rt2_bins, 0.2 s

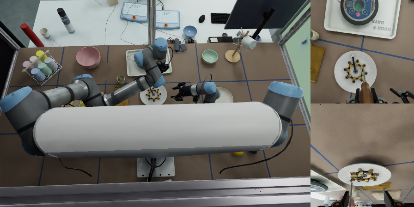R 436 -145 142, 21 73 -65, -96 27 0, 69. L 515 -40 288, 0 1 -100, 21 -98 -1, 25. Camera -165 23 1438, 37 -2 -93, -4 -100 1

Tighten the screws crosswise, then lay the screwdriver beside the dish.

0 128 128 128 128 128 128 52 128 128 128 128 127 200 254
